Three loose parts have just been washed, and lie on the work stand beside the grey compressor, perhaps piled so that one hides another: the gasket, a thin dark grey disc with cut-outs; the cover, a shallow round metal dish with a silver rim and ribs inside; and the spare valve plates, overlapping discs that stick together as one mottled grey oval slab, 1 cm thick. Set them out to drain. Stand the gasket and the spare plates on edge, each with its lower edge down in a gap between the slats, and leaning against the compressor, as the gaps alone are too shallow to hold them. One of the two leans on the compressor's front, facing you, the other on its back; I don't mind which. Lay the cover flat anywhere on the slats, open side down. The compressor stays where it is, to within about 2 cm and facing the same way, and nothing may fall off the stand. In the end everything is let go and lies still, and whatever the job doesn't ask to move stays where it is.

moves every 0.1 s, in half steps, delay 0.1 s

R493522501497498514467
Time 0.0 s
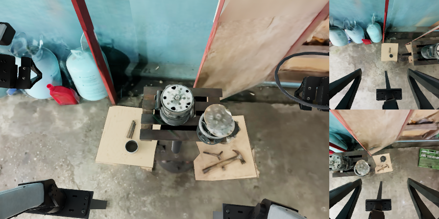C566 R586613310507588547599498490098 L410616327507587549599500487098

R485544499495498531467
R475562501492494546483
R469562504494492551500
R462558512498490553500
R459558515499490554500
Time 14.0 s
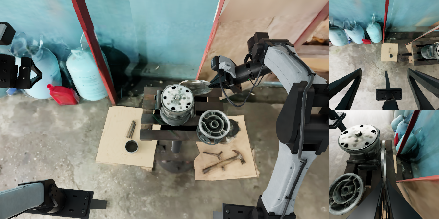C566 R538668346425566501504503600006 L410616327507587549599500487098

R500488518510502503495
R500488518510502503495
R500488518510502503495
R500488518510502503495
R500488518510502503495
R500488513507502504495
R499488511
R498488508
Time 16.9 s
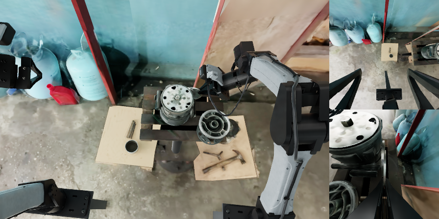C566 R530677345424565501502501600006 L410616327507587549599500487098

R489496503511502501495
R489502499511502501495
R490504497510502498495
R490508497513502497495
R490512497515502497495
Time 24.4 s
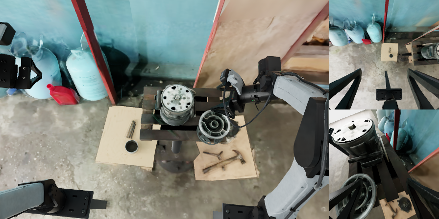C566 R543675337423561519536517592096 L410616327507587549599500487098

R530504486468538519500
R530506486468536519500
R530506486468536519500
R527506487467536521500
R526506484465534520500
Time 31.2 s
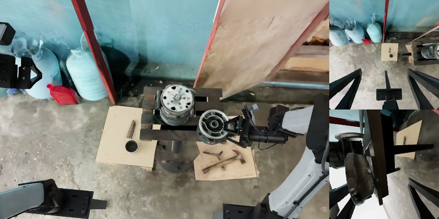C566 R553695316413544522542590489097 L410616327507587549599500487098

R514500498
R510502498
R506502497
R507502499
R507502499
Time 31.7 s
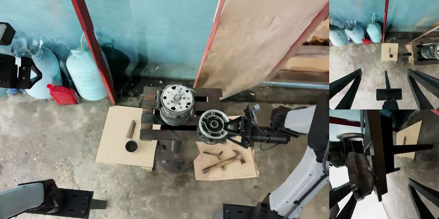C566 R554695315413543522542590489097 L410616327507587549599500487098

R506502501
R508502502
R508502502
R508502502
R506502501
R506502501
R507504499
R507504499
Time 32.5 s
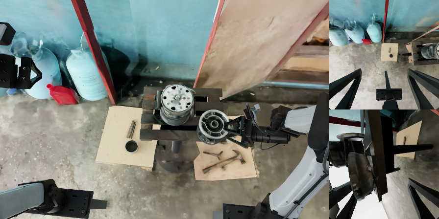C566 R554695316413543522542590490097 L410616327507587549599500487098

R507504499
R506502501
R504502500
R504502500
R504502500
R504502500
R504502500
R504502500
R504504500
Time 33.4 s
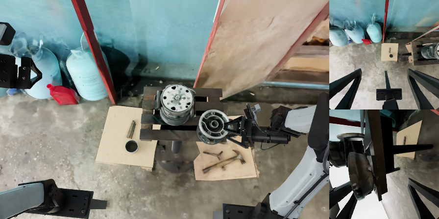C566 R554695316413543522542590489097 L410617327507587549599500487098

R504504500
R503504499
hold
R501504498
hold
R506504497
R511504497
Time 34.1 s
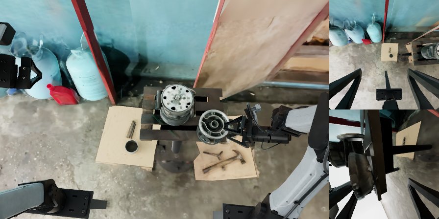C566 R555695316413544522543590490097 L410617327507587549599500487098

R514504494
R516506495
R515508492
R515508492
R516508490
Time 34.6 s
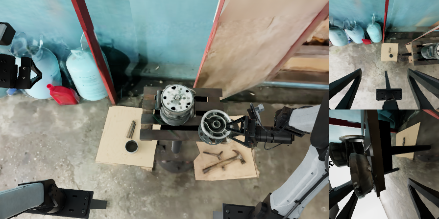C566 R558695316413543522542590490097 L410617327507587549599500487098

R517510489
R512510490
R506510492
R504510493
R502510492
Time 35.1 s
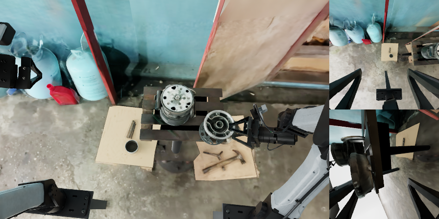C566 R560695315413543523542590490097 L410617327507587549599500487098

R502510492
R502510492
R502510492
R502510492
R501510494
R501510494
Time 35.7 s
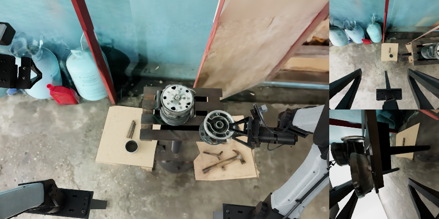C566 R560695315412543523541590490097 L410617327507587549599500487098

R501510494
R501510494
R501510494
R500510496
R500510496
R500508496
R500508496
R500508496
R500508496
R500508496
R500508496
R500508496
R500508496
R500508496
R500508496
R505504496
R506502497
R511502497
R515502497
R514498498
R512494499
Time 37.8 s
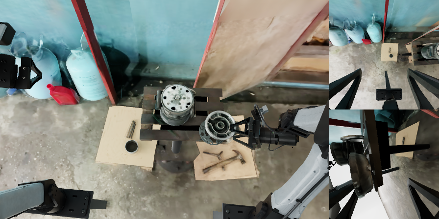C566 R561695314412543522541590489098 L410617327507587549599500487098

R507476504503498499500
R502458505
R491444509507496517492
R479432514510494532492
R469418520515496546500
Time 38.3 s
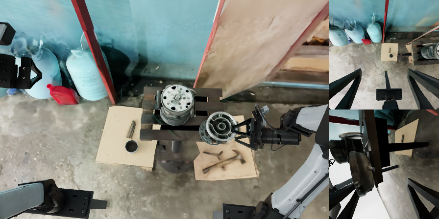C566 R562693313412544518542590490092 L410617327507587549599500487098

R459412519514504559500
R463420515510508550500
R473432518506512537500
R486444522506514523500
R494454524504514518500
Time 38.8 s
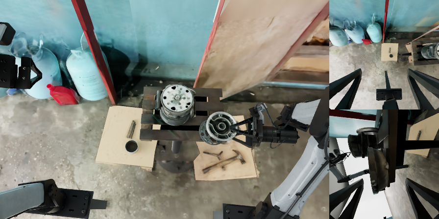C566 R558687313404525515524597496090 L410617327507587549599500487098

R496460525502514514500
R496464525500514513500
R497466523501514512500
R497466523501514512500
R497468523501512512500
R497468523501512512500
R497468523501512512500
R497468523501512512500
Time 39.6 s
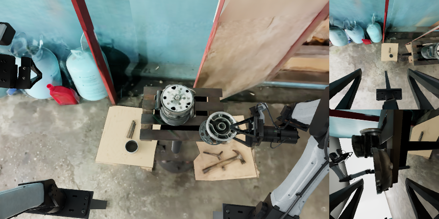C566 R558686313404523515523597497090 L410617327507587549599500487098

R497468523501512512500
R498470521501512512500
R497472519500512509500
R497474519500510509500
R497476519500510509500
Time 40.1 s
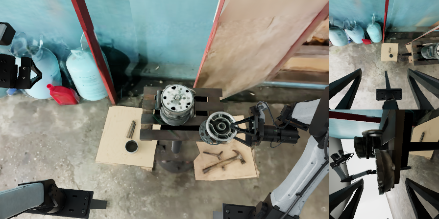C566 R557685314404521517521598497090 L410617327507587549599500487098

R497476519500510509500
R498476517500510509500
R498476517501510507500
R498476517501510507500
R500476518501510507500
R500476518501510507500
R498476517501510507500
R498476517501510507500
R495470518501510507500
R493464519501510507500
R493464519501510507460
R494464517503510508460
R497466519503510508460
R498466517503510506460
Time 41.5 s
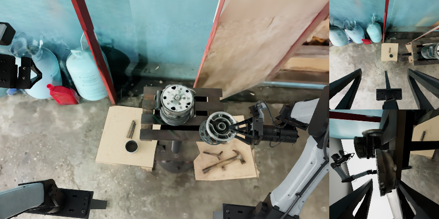C566 R557685314404521516521598496046 L410617327507587549599500487098

R498466517503510506460
R498466517503510506470
R498466517503510508470
R498466517503510508470
R498468517503510508490
R498468517503510508490
R498468517503510508490
R498468517503510508490
R498468517503510508490
R498468517501510507490
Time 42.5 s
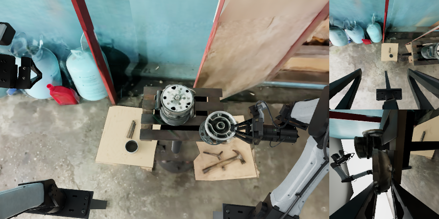C566 R557684314404521516521598496030 L410617327507587549599500487098

R500474513501510507490
R498482508499508506490
R498490504497506505490
R498494504495506504490
R500494504495504504490
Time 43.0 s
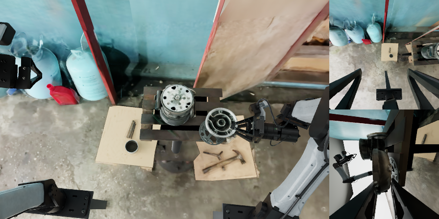C566 R556682315404519519519598498030 L410617327507587549599500487098

R501494507498504504490
R501494507
R501494507
R501494507
R501494507
R501494507
R501494507
R502496505
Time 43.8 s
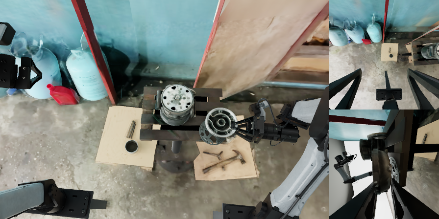C566 R556681315404519520518598497030 L410617327507587549599500487098

R500496504
R501498503
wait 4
R511476506500506500490 L528510499507510508500
R520456508499510497490 L555522497515518515500
R523450507501510498490 L558522496517518515500
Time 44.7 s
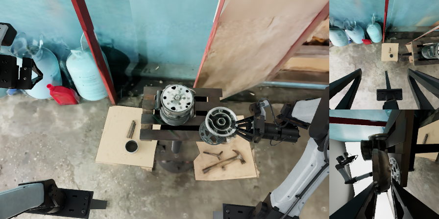C566 R556680316404518521518598496030 L412618326507587549599501484098

R526444507498512499490 L556514500522518518460
R528448503495512502490 L555510511527516521460
R523456503493510501490 L550514512524512519479
R526450507496512500490 L554514510524512519500
R528444508496512498490 L554512512528512519500
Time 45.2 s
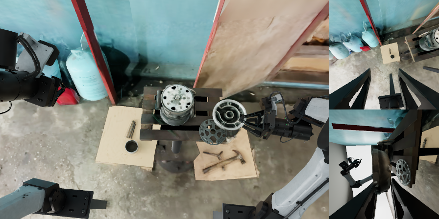C566 R561669317406520527519598495030 L428624324508583554593514465059

R528448508498512499490 L549512510527510518500
R521466507473514509490 L554512508529510517500
R512486504448514518490 L556512509529510517500
R505498503437514522490 L555512506528510516500
R505502503431516525490 L557512507528510516500
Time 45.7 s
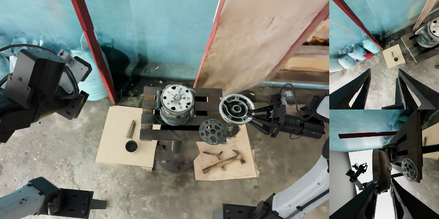C566 R564662318407520531515597481030 L442630322508578562583530453059

R506502505426518525490 L559512508530510516500
R506504505426518525490 L561514504528510515500
R506504505426518525490 L563518503528510516500
R506504505426518525490 L565518504528510516500
R506504505426518525490 L566518503528512515500
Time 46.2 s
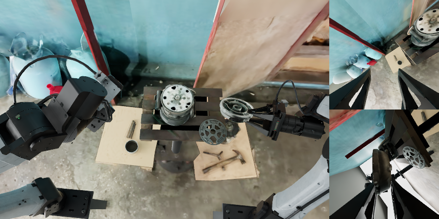C566 R564662318407520531497580440030 L456636320510570570571545445059

R506504505426518525490 L568520499528512515500
R506504505426518525490 L571520498528512515500
R506504505426518525490 L574520496528514516500
R506504505426518525490 L573522493528514516500
R506504505427518523490 L572522492528514516500
